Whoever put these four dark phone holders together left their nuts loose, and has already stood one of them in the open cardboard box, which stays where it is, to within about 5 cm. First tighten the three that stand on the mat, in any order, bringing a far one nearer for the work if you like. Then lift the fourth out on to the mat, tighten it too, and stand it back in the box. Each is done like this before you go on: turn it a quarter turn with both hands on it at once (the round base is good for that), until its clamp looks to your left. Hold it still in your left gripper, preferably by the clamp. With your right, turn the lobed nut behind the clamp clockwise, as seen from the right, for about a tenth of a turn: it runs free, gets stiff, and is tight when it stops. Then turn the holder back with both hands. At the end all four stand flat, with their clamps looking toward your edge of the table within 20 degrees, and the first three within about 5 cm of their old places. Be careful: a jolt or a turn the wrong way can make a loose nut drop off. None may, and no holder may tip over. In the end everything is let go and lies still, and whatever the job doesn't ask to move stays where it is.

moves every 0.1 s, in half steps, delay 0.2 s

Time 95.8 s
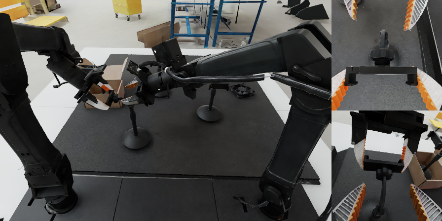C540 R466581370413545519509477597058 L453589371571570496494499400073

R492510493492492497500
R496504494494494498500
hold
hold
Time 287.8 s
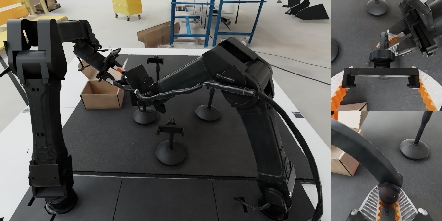C540 R475606406481552583597498523016 L460590405576565495493500400073

R499460497498498499494 L500456500497498501490
R498462495498490499504 L502460501498492499490
R497468490499484497500 L506470502499486497490
R496472488499470497500 L508474496499474497490
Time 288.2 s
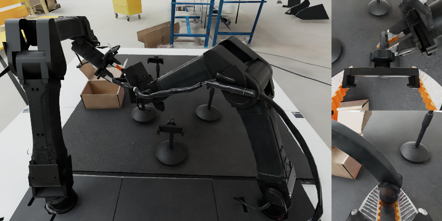C540 R474603407481551584597499523016 L459587405575566496494501400073

R491468484501460498500 L506470494501464496490
R493466483503450499500 L510466491503454497490
R497464486504444499500 L511464493505448498490
R496468488506442500500 L513466494505446498490
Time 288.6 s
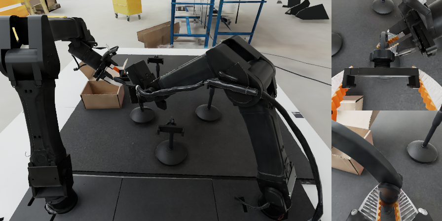C540 R473603406471554579594500534016 L458587403575567503506498400073

R498472489506442500500 L514468497507446498490
R502474488506442500500 L518470498507446498490
R507474487506444502500 L522470499507446498490
R508474488508444503500 L523470500509446499490
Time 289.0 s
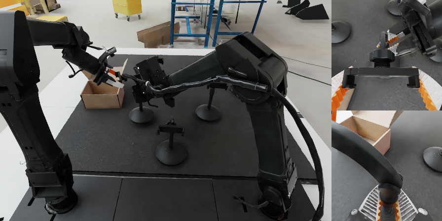C540 R471603404451555568582501558016 L457586398571567522533497406073

R508474488508444503500 L523468500511446500490
R510472489509444503500 L523468500511444498490
R511474487508444503500 L521470501511444498490
R510474489508444503500 L520472503511444498490
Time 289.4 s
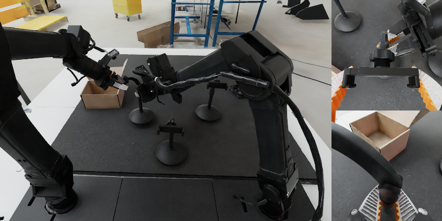C540 R471603403434555552563503577016 L460586393561569540557496418073

R509472493508444503500 L518472504511442500490
R505472498507442505500 L514472507513440500490
R504476495506442506500 L512476508512438502490
R505480491504442506500 L513480507512438502490
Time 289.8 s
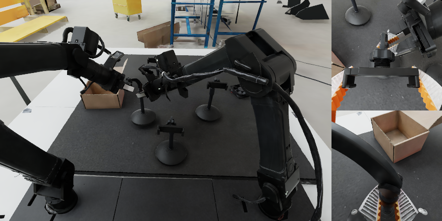C540 R472603401423555533542504591016 L464586389549569553576496435073

R506480489504442506500 L513480505512440502490
R506478489504444506500 L513478505512440502490
R508478488504444508500 L513478505512442502490
R510478489504448508500 L516478504512446502490
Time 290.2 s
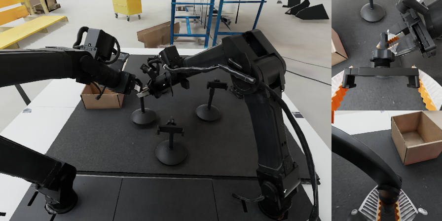C540 R472603401417555511517505598016 L467586387532570564591498458073

R512480490501452509500 L518480504510450501490
R516482491499458508500 L521482506508458503490
R517478493497464509500 L523478506508466503490
R514476497499474510500 L523474506509474503490
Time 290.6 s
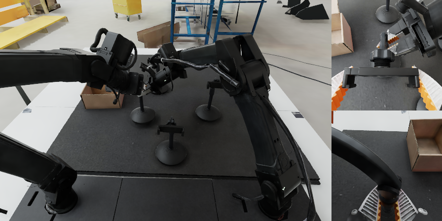C540 R471602401417555492492503600016 L470586386514568572598499481073

R513476498499480510500 L521474506509482503490
R513486500499488510500 L521484506508490503490
R509494505499494510500 L518492509508496501490
R509500503498496512500 L516500508508500503490
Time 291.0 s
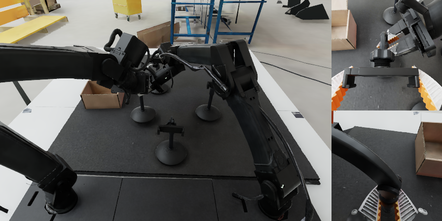C540 R471602401418555482480502598016 L472585386505568574600499494073

R509502505500498513500 L515504505508500503490
R509506505500498513500 L515508505507500505490
R509508505500498513500 L515512505507500505490
R508506507500498513500 L513510507509502505490
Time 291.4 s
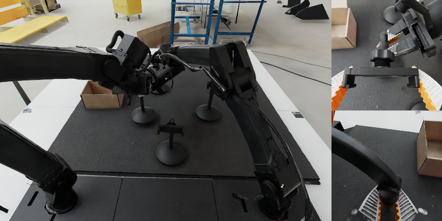C540 R471603401419555480478503598016 L472587386505568573600499495073

R507502509500498511500 L512506508509502503490
R507500509500498511500 L512504508509502505490
R509502505498498512500 L511506506507500505490
R507502505498498512500 L511506506507500505490
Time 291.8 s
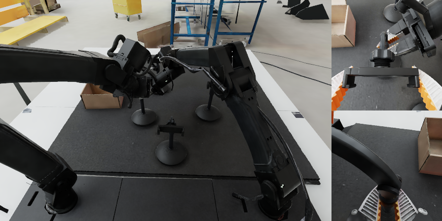C540 R471605401419555480478503598016 L472589386504568573600499495073

R507502505498498512500 L511504506506500506490
R508502503496498511500 L511504506504500506490
R508502503497498509500 L511504504504500506490
R508502503497498509500 L511504504504502506490
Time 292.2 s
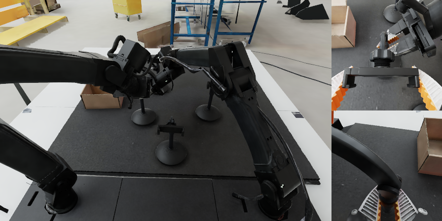C540 R471605401419555481478502598016 L472589386504567574600499495073

R508502503496498511500 L511504504504500506490
R508500503497498509500 L509504503505502504490
R506500500495500507500 L506502502
R505500498494500504500 L504500501
R503500497
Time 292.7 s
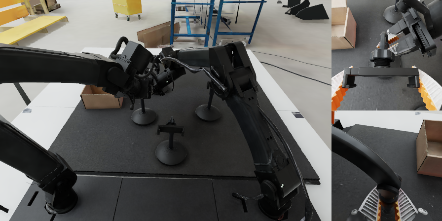C540 R472606402417552480477501597016 L473589387503566575600501495073

R503500497
R503500497
R501500496
R501500496
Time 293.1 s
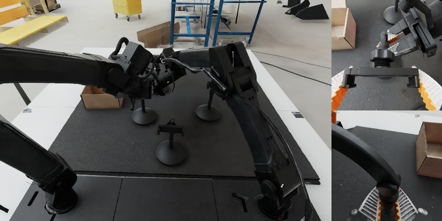C540 R472606402416551480477501597016 L474590387503566575600501495073

R501500498496502499534
R501498498498502499534
R510490501498508499533
R516482497499512497514
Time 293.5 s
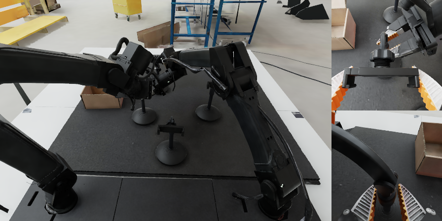C540 R473605403415550481478500598038 L474590387503566575600501494073

R535462498501524498522
R547424504508534501516
R557388508516542504522
R555374511520544503514
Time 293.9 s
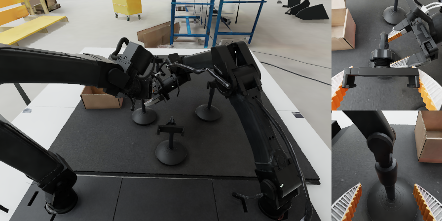C540 R479611402415551483486510599072 L474590387503566575600502494073

R539396510518536502507
R533410503516534502500
R538420495513534500500 L499498502
R547416487511536500500 L499498502
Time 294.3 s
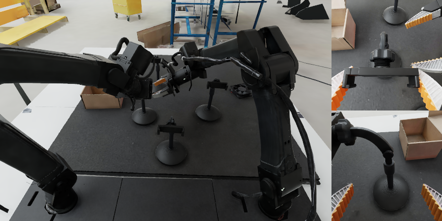C540 R488597402413549501505506600089 L474590387503566575600502494073

R553400487516538504500 L502494505503498497490
R555398483519540507500 L504490508506498496490
R553410483517538506500 L503488510508498494490
R554420479514540507500 L503480510508500496490
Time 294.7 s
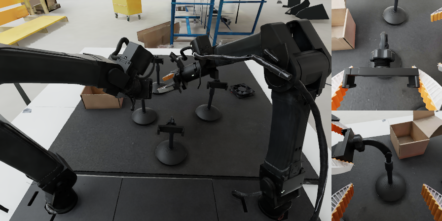C540 R497588398413547515520506598089 L474590387503566575600502494073

R559424479516542508500 L503474510508498496490
R554436481514540507500 L502470507508498496490
R558436480516542508500 L500454506508498496490
R563440478518544509500 L501438504505498498490
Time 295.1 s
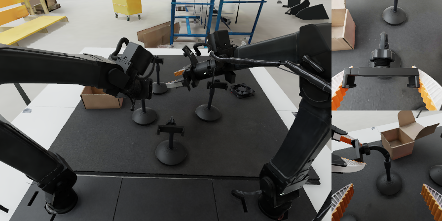C540 R506580392415543530537506593089 L474590387504565576600502494073

R555452482516538508500 L501434504
R555454483519538507500 L498406506508498496490
R555460483519540507500 L496382511510496495490
R545470488516532504500 L496386516515494495490
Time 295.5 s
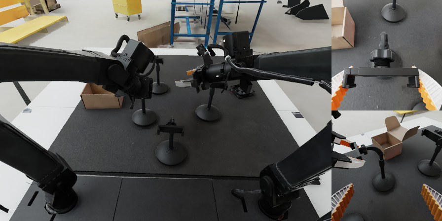C540 R515575387420539545551506586089 L474588385504568573600503492073

R534468495516526504500 L496374522520492492490
R527468503516522502500 L494376521520490490490
R524478498515520501500 L493374521520490492490
R519474500515516499500 L496390524522490491490
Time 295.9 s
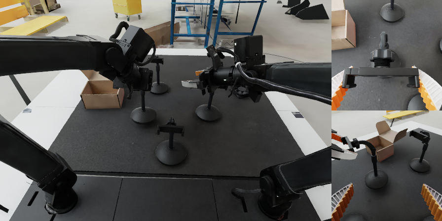C540 R520574384424536554560506580089 L475581384505571570599504490073

R513468505515514499500 L494402521520490492490
R510470508515512499500 L491412518517490493490
R508472507515510499500 L493410519517490493490
R509472505516510497500 L496412522520490492490
